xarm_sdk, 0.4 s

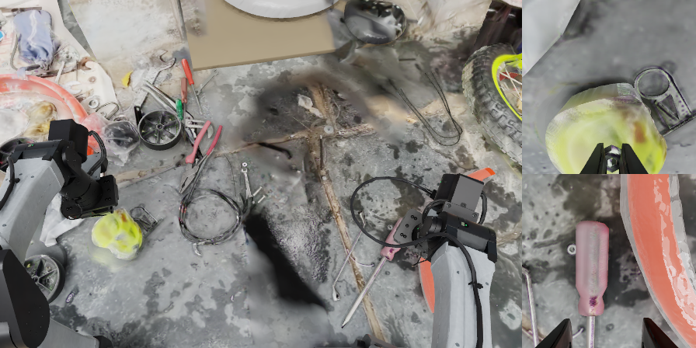R 237 -365 114, 24 -17 -96, -56 -83 1, 42. L 312 283 87, 0 -3 -100, 23 -97 2, 11. Camera 51 -50 859, 40 0 -91, -1 -100 0
right.set_servo_cartesian([236.8, -364.9, 114.3, 179.3, -17.1, -33.9])
right.set_gripper_position(359)
left.set_servo_cartesian([312.0, 283.2, 86.7, 178.6, 0.5, 13.4])
left.set_gripper_position(95)

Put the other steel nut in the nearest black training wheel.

right.set_servo_cartesian([232.5, -386.4, 173.4, 179.9, -19.8, -33.1])
right.set_gripper_position(371)
left.set_servo_cartesian([258.5, 330.0, 101.8, 179.7, -2.1, 16.7])
left.set_gripper_position(0)
